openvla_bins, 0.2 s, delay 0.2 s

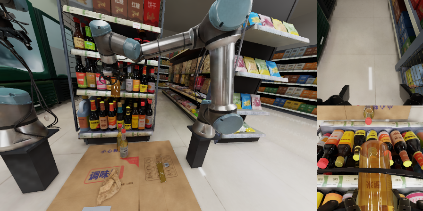R -292 -152 611, -20 51 84, -98 -3 -22, 57. L -883 -365 571, -19 67 72, 97 3 23, 88. Camera 641, 10 -95 -31

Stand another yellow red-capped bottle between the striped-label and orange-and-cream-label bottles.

128 128 128 128 128 128 52 128 128 128 128 128 128 255
